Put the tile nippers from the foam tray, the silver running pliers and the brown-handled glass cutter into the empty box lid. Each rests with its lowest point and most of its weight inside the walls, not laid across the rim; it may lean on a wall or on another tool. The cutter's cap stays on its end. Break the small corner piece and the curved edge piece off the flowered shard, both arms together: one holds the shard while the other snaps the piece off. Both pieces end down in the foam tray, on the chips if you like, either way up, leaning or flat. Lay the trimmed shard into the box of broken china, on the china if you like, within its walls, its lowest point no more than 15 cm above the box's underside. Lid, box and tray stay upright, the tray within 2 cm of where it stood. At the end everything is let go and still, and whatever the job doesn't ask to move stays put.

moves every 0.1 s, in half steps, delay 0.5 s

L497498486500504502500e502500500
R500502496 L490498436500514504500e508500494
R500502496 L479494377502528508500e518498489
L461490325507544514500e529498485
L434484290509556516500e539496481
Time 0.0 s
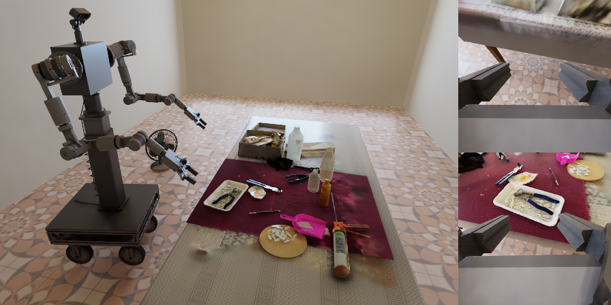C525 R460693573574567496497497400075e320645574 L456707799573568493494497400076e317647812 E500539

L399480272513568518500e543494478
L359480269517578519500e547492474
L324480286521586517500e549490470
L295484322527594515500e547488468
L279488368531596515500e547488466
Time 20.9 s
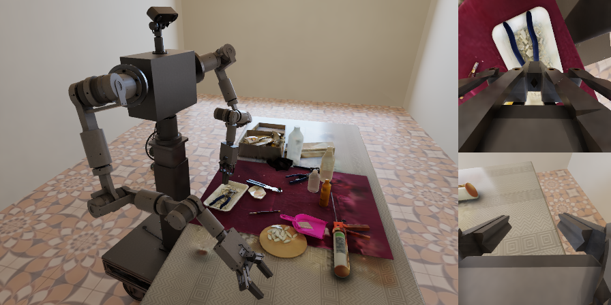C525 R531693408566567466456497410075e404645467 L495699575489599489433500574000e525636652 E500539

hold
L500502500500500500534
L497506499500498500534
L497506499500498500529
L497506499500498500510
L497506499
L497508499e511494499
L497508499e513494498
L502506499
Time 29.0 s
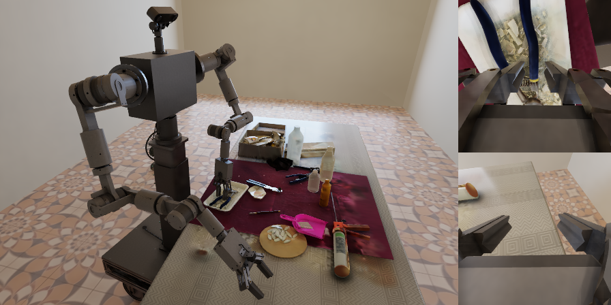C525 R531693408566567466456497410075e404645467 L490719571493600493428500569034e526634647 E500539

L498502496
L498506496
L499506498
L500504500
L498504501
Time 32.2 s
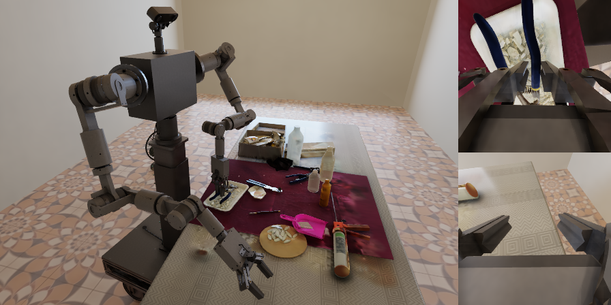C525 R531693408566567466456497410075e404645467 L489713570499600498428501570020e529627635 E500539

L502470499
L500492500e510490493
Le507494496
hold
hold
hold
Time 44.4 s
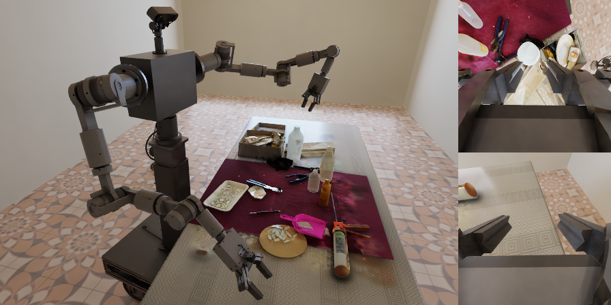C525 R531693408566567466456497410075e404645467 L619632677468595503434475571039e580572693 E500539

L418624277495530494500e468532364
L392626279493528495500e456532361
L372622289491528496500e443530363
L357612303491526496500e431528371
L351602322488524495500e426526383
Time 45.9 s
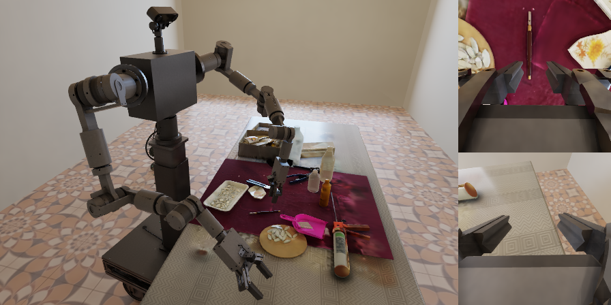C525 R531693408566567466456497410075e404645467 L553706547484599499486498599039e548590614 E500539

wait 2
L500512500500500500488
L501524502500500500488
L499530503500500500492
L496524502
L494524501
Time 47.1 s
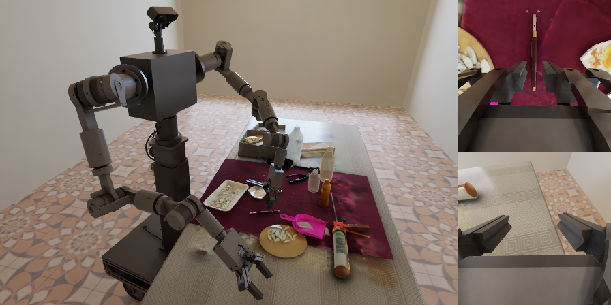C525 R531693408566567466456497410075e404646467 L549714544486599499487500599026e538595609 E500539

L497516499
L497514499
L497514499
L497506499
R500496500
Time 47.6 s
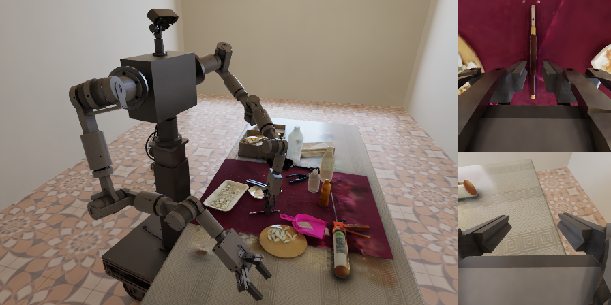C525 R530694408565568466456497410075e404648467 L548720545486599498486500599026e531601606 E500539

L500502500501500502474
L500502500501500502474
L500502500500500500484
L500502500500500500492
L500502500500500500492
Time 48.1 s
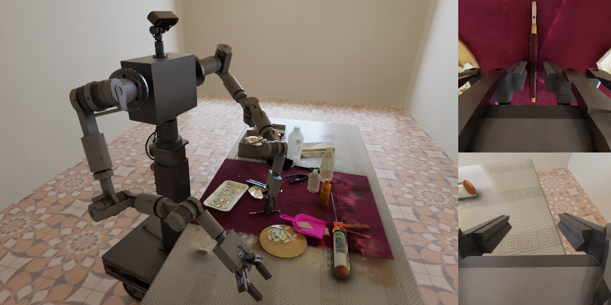C525 R530695408565568466456497410075e404649467 L548722544486599498486500599026e529603606 E500539

L500502500500500500492
L500480500
L500458500
R498496501 L521434519497500499492e647406565
L540422540494498496492e706392602
R500508500 L560420579491500496492e704390630
R500510500 L576418589487498493492e663402635
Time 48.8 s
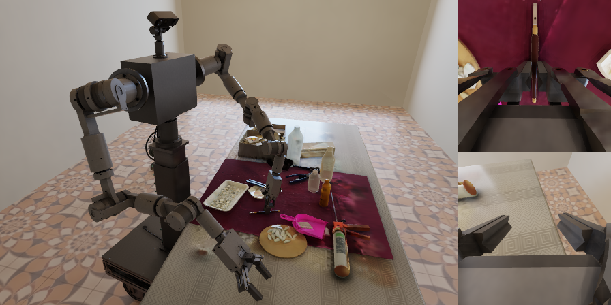C525 R530694408565568466456497410075e404649467 L547722545485599498487500599009e535599608 E500539

R500508500 L578424579486498494492e613422625
R500504500 L571432569486498494492
L572434567487496493492
L570436568487498493492
L570436568487498493492
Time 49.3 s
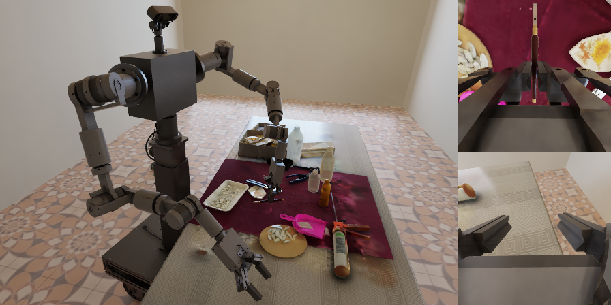C525 R530692406565567465455497411075e404645467 L556704554488599492486506599009e561582626 E500539

L570434568487496493492
L568434569487496493492
L568436569488498495492
L568436569488498495492
L567434567487496493492
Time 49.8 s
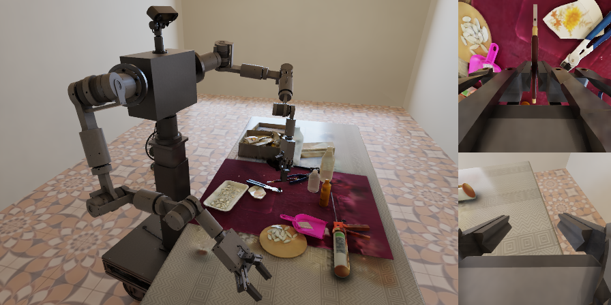C525 R530693406565567465455497411075e404645467 L572690571493598482485517597009e579568653 E500539

L566434568487496493492
L567434569488496495492
L566436568488496495492
L566436568488494495492
L566434568488494495492
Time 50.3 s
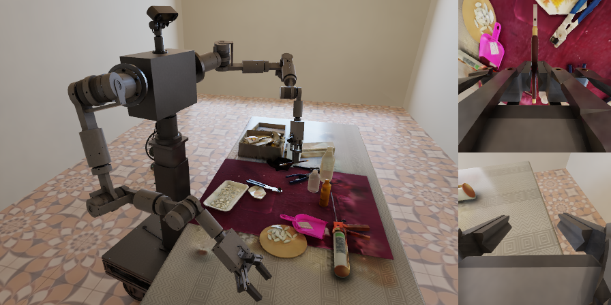C525 R530693406565567465455497411075e404645467 L591671591500595470484530594009e582557685 E500539

L566434568488496495492
L564436569488496495492
L564436569487496496492
L564436569487496496492
L564436569488494495492
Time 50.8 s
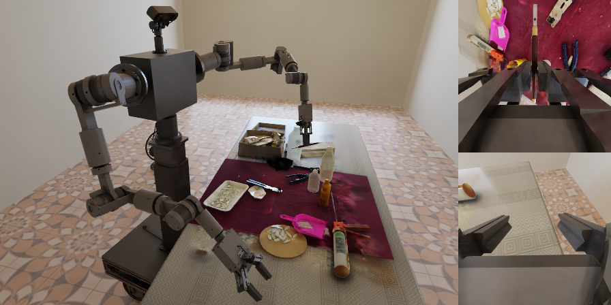C525 R530693406565567465455497411075e404645467 L607654608506591459485541590009e576551710 E500539

L551448553491496496492
L536462536492496497492
L516482519
L504494504
hold
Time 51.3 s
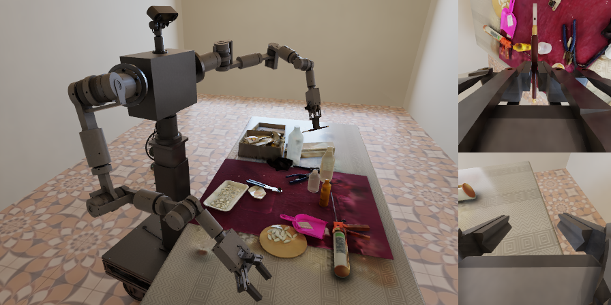C525 R530693406565567465455497411075e404645467 L623639624511586450485551585009e569548725 E500539

hold
hold
L507502514501496502492e497498504
L525512550503482505492e491496513
L549520598503464510492e479492526
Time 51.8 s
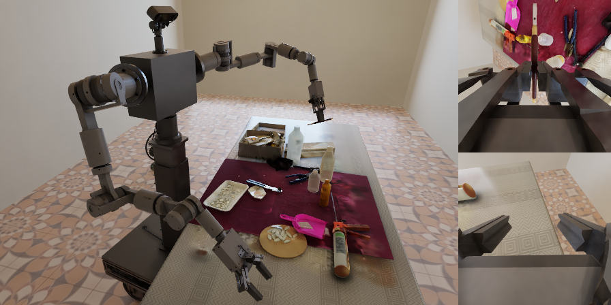C525 R530693406565567465455497411075e404645467 L629633631514584447484555582009e565547731 E500539

L565532651505448513492e470492538
L569542698505432518492e459494548
L557554740502420521492e449498555
L532568775501412524492e441506561
L500580796497404526492e435516562
L465588794495400525492e431528562
L420604789494400528492e428538557
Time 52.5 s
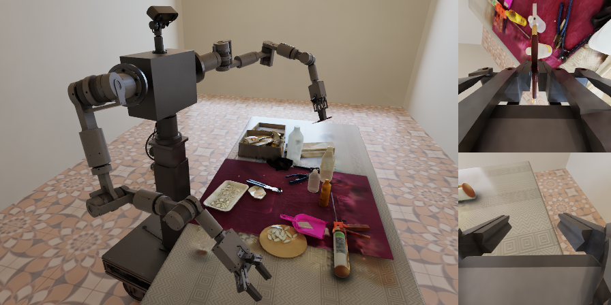C525 R529693406565567465455497411075e403645467 L640638655521586455455550574009e560546736 E500539

L378618768491402527492e428546552
L345628733491406527492e429552545
L325630694492414529492e433558536
L319624652493422526492e439560526
L329612609494434523492e446554521
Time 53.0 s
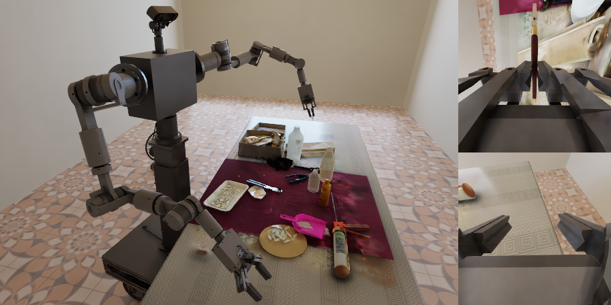C525 R529693406565567465455497411075e403645467 L640660730530593478406532508009e545550751 E500539

L350594576496448520492e457548513
L386570544496462513492e468536507
L433540522497480508492e481522503
L477514507499492503492e494508501
hold
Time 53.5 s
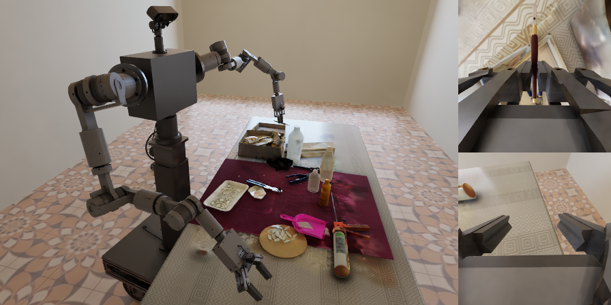C525 R530693407565567465456497410075e404645467 L592696786515599492430505429009e527564762 E500539

hold
hold
hold
L500512500
L502522499
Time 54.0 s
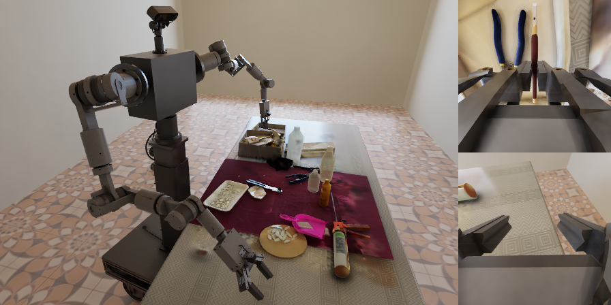C525 R531693407565567465456497410075e404645467 L574706793510599493444499417009e520571764 E500539

L503526496
L501524497
L501524497
L501526497
L503528496
L504522498
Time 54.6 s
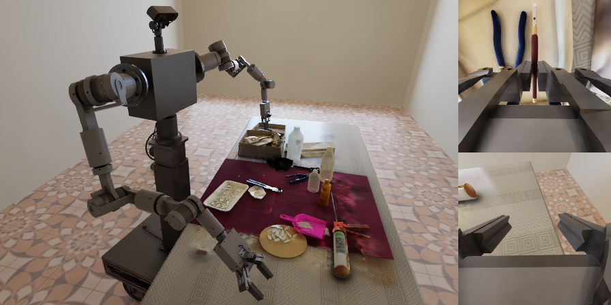C525 R531693407565567465456497410075e404645467 L575709792510599493444499417009e521574762 E500539

L503520496
L501520497
L501522497
L502522499
L502512499500500500516
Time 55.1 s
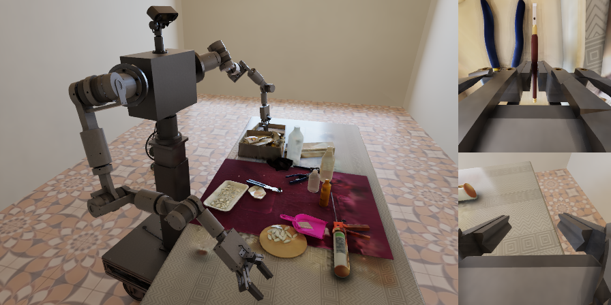C525 R531693407565567465456497410075e404645467 L576715792510599493445500417009e523580760 E500539

L501502497500500500516
L500498500500500500515
L500500500500500500505
hold
hold
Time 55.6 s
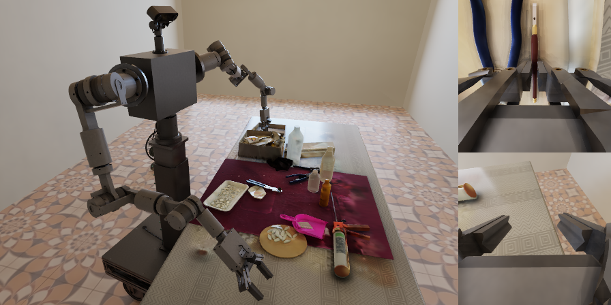C525 R531693407565567465456497410075e404645467 L576721792511599493444500417009e525586757 E500539

hold
L498474501
L496448502
L493424495502502504500
L493412481504504504500
L491420451508508507540
L487432426510510511540
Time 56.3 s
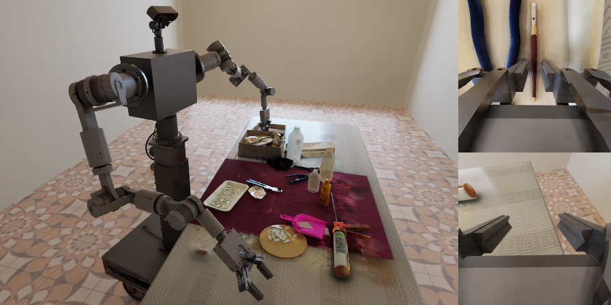C525 R530693407565567465456497410075e404645467 L575720791510599492444499417023e525582759 E500539

L489436414511514513533
L488438412512514514514
L488440412513514513500
L486440413513514513500
L487440415511514513500
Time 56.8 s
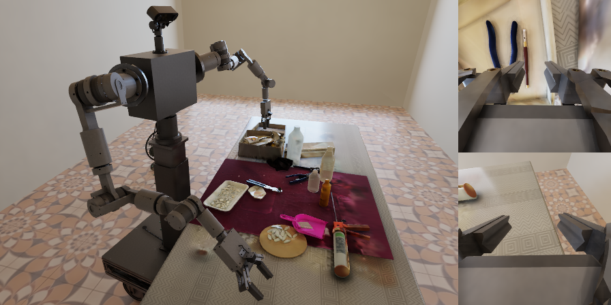C525 R531693407565567465456497410075e404645467 L575699781506600496442500418053e524557763 E500539

L491438415511514513500
L494438411511514513500
L495438409510514511500
L496438408510512511500
L496438408510512511500
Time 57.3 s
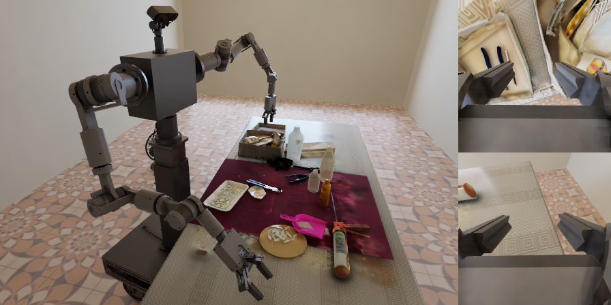C525 R531693407565567465456497410075e404645467 L574684759496600505435502424065e533536757 E500539

L499438404510512511500
L499438404510512511500
L499438404510512511500
L497438403510512511500
L498438403508512512500
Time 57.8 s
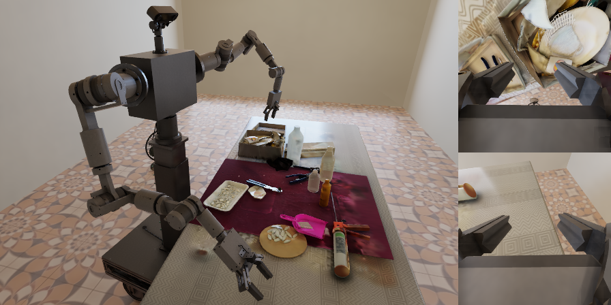C525 R531693407565567465456497410075e404645467 L572666733485597517427501432065e539535753 E500539

L498436403508512512500
L498436403510512511500
L499438404510512511500
L500452424507510510500
L498464443504508507500
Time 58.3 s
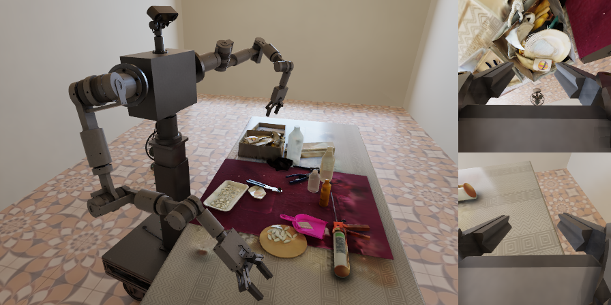C525 R531693407565567465456497410075e404645467 L571650708477593528420499440065e553544743 E500539

L499482471e517514471
L501494493e505512493
hold
hold
hold
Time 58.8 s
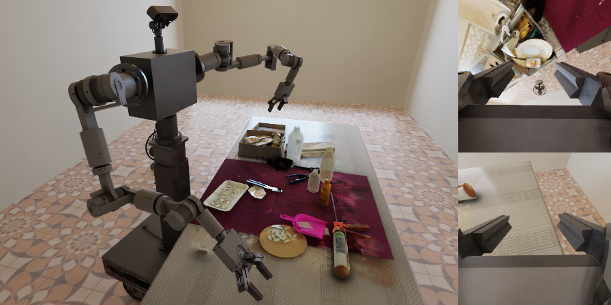C525 R530693407565567465455497411075e404645467 L571637688473589537416496446065e569550726 E500539

L504510491501498497500e504504494
L519540466499494489500e513518478
L534578434496490479500e521536458
L537614401494486474500e526560440
L528644372487484473500e525584429
L504664346479482475500e514604426
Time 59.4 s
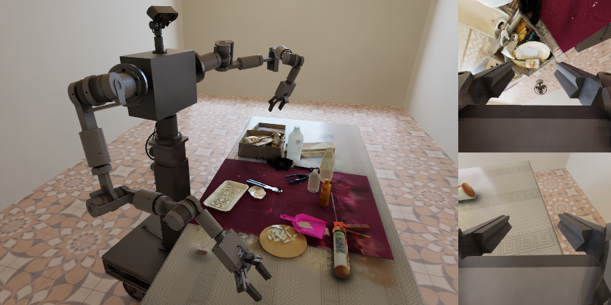C525 R530693406565567465455497411075e404645467 L571636685473589537415497447065e572554720 E500539

L473672330472480480500e499622427
L439668320467480487500e483632435
L410652324462478496500e466632445
L393626339463476503500e453622459
L390596365468478507500e449606470
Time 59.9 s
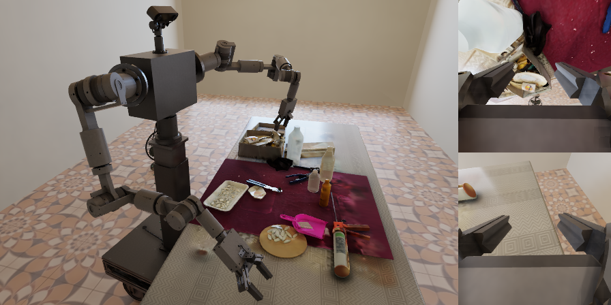C525 R530693407565567465456497410075e404645467 L579663661488595527424509435065e575567709 E500539

L405566400475484508500e454580480
L442536442486490507500e470546490
L478512478495498503500e489516496
L496500496
hold
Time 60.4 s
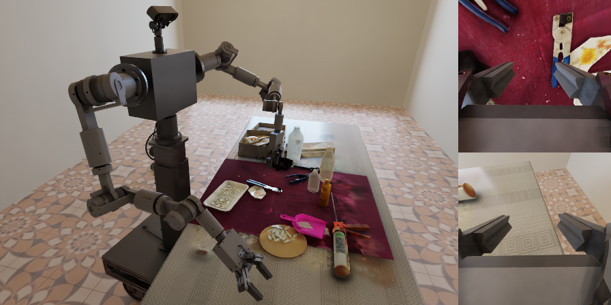C525 R530693407565567465456497410075e404645467 L560701616493600494441491419065e570597695 E500539

hold
hold
L502512499
L504524498498498501500
L503528496
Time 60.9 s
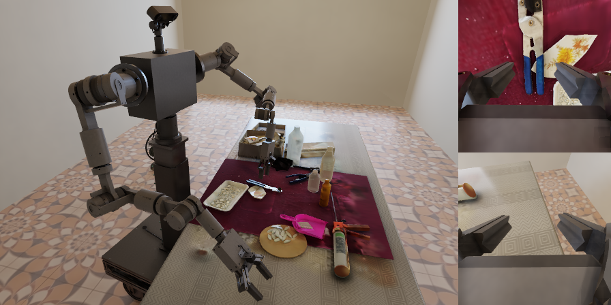C525 R530693407565567465456497410075e404645467 L550709605490598485447482417065e564608692 E500539

L501522497
L500520496
L498524496
L496528496
L496528496498500501500
L498516496
L499512498
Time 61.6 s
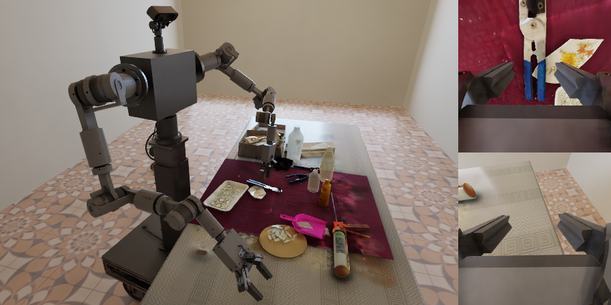C525 R530693407565567465456497410075e404645467 L551713604490598483448481417065e563609692 E500539

L498512496
L496512497
L497510499
L498504501
hold
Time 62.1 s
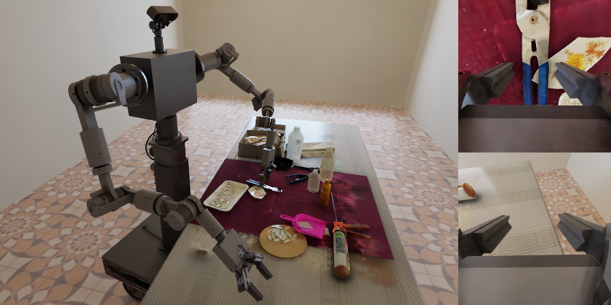C525 R530693407565567465456497410075e404645467 L551719603490598483448480417065e561612691 E500539

L500500500500500500460
L500500500500500500460
L500500500500500500460
L500500500500500500460
L500498500500500500460
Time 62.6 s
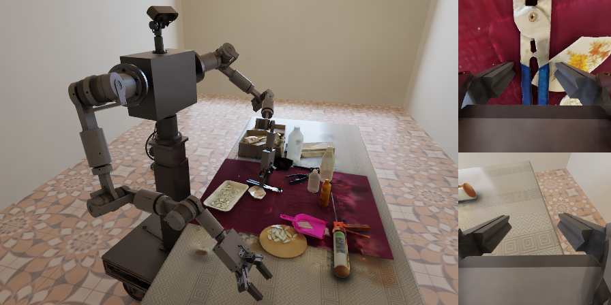C525 R530693407565567465456497410075e404645467 L550722602490598483448480417065e560613690 E500539

L500498500500500500460
L500478500
L500456500
L519436511496490502490
L547420521492478502490
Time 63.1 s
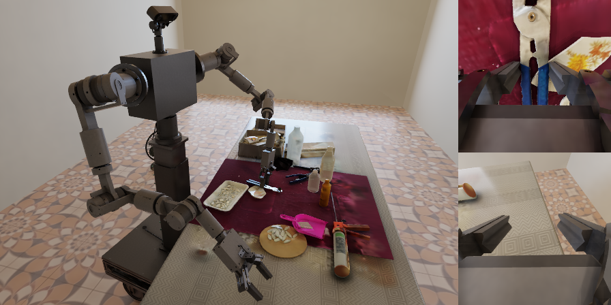C525 R530693407565567465456497410075e404645467 L550722602490598482448480417048e561612690 E500539

L564420533489472501490
L571424538487468500490
L575426543487464500490
L575426543487464500490
L574426541487466500490
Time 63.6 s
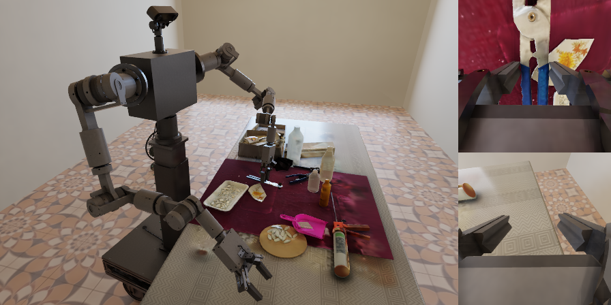C525 R530693406565567465455497411075e404645467 L552712603490597480452478415048e562609695 E500539

L574426541487466502490
L574424541486466503490
L574424541485466501490
L573426544487464500490
L575426543487464500490
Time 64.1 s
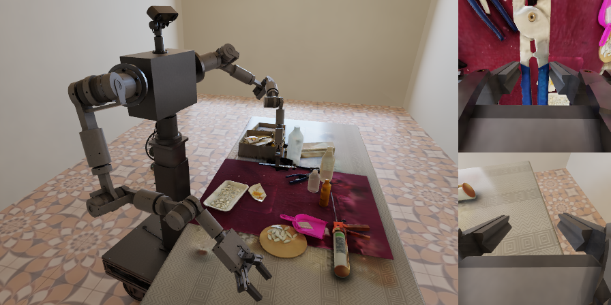C525 R530693406565567465455497411075e404645467 L573690614499594465483466408048e563594718 E500539

L574426541487466500490
L574424541487466502490
L574424541487466502490
L574424541487466500490e478452536
L573426542487466500490e478454531
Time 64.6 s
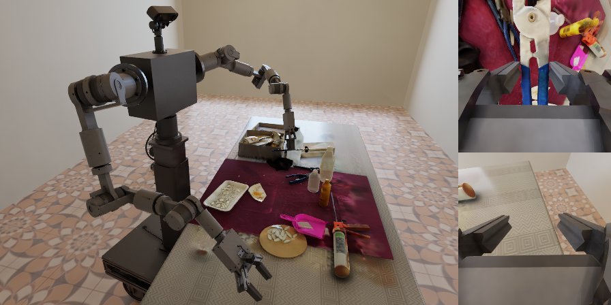C525 R530693406565567465455497411075e404645467 L593670624511588454514453413048e559579734 E500539

L571428543487466502490
L556442532489474501490
L541458524493482499490
L520480512497490499490
L505492502
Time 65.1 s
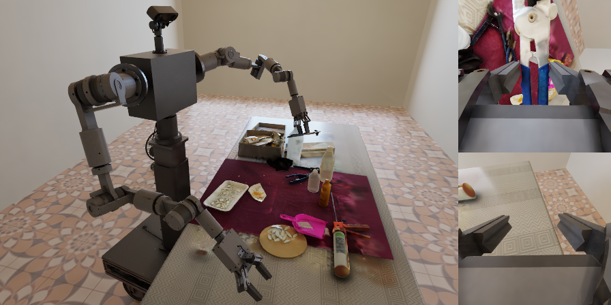C525 R530693406565567465455497411075e404645467 L610652633524583449538444426048e554567743 E500539

hold
hold
hold
hold
L509500504498498501490e498502501
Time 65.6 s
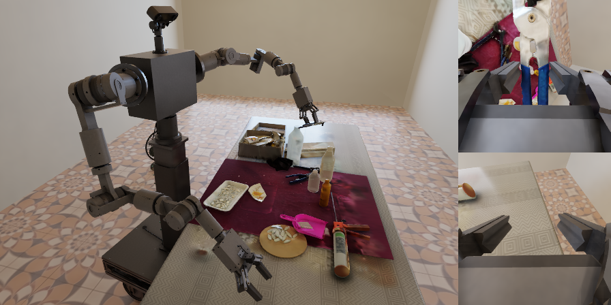C525 R530693406565567465455497411075e404645467 L621642641533580450551440438048e551559747 E500539

L532506524496488502490e496510502
L563516549497476504490e494522505
L586528582496464504490e489534505
L601538617493454508490e481542512
L603558659494444510490e475548513
L594574699493436513490e468552516
L570594745496430515490e458554519
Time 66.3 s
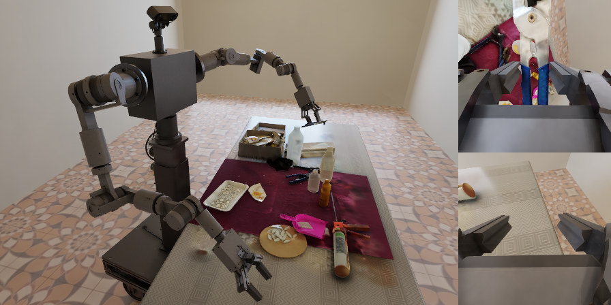C525 R530693406565567465455497411075e404645467 L629643646536580452557440444048e550561748 E500539

L535610782497422520490e451554523
L488622813499420521490e441550525
L435626827501418520490e431544528
L445574692502454513490e457524517
L416568688502456513490e456520515
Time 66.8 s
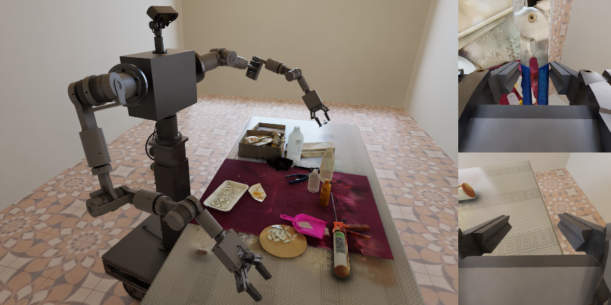C525 R529693406565567465455497411075e404645467 L653656684550580468580443481048e545572751 E500539

L362586761502434517490e439526521
L393564675503456514490e460516513
L384550651504460512490e460512514
L339554692504448513490e447512515
L315554689505448515490e445510516
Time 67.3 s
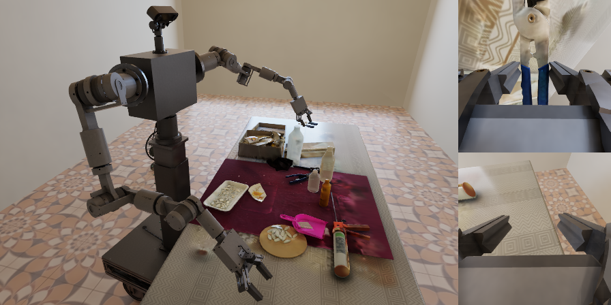C525 R531693407565567465456497410075e404645467 L645682755548588499582456535048e530583757 E500539

L353534630504462512490e456506511
L407518574504478507490e474504506
L466504526501492502490e490500503
L494500505
hold
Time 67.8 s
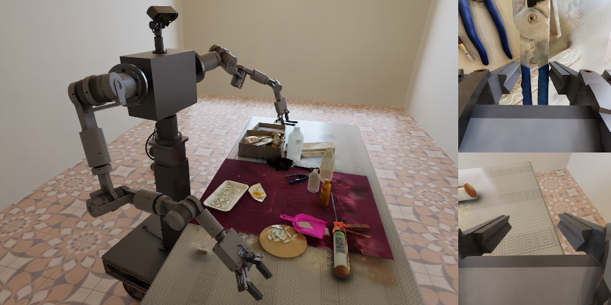C525 R530693407565567465456497410075e404645467 L604701811528593523559464572048e519587760 E500539

hold
hold
hold
hold
L502512499
